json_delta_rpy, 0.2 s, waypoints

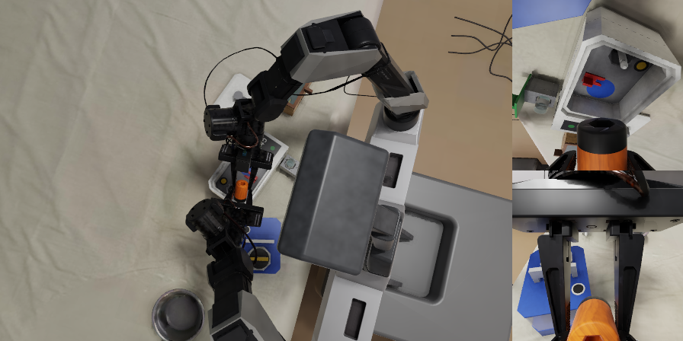R 301 -40 194, -6 70 -71, 100 9 0, 30. L 298 -21 183, 7 -71 -70, 100 9 1, 33. Camera 235 71 1062, 5 -17 -98, -96 -28 0

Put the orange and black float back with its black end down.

{"right": {"position": {"x": -0.3, "y": -0.1, "z": 0.1}, "rotation": {"roll": 0.0, "pitch": 0.1, "yaw": 0.0}, "grip": 0.18}, "left": {"position": {"x": 0.3, "y": 0.3, "z": 0.8}, "grip": 0.49}}
